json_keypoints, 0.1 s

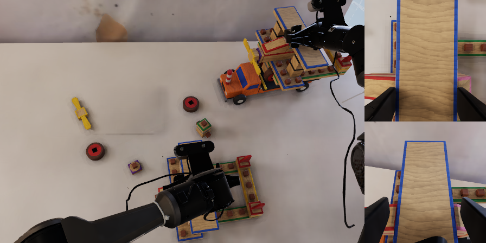R 621 -280 225, 75 22 -63, 23 -97 -8, 77. L 233 10 129, 34 6 -94, 13 -99 -1, 63. Camera 10 47 845, 48 0 -88, -1 -100 0
{"right": {"points": [531.5, -306.8, 300.5, 610.2, -232.9, 229.3, 632.1, -327.0, 221.7]}, "left": {"points": [192.1, 3.6, 241.9, 238.5, -30.8, 128.7, 227.5, 51.6, 129.8]}}

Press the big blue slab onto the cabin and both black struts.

{"right": {"points": [533.7, -306.2, 294.2, 611.0, -231.4, 221.9, 633.4, -326.6, 213.9]}, "left": {"points": [193.1, 3.5, 235.0, 235.8, -10.2, 121.6, 230.1, 32.3, 122.4]}}
